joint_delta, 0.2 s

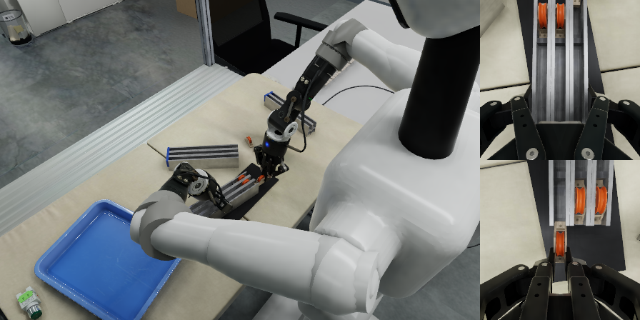R joints -84 -27 131 -95 14 -4 31, 352 -132 49, 4 21 -98, 98 -19 0, 14. L joints -69 15 -107 -61 -35 -40 -20, 400 20 41, -8 -44 -89, -98 18 1, 64. Camera -22 428 881, 43 -50 -75, -76 -65 0

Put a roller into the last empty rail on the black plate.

R506516495513493502502486 L500500500500500500500459
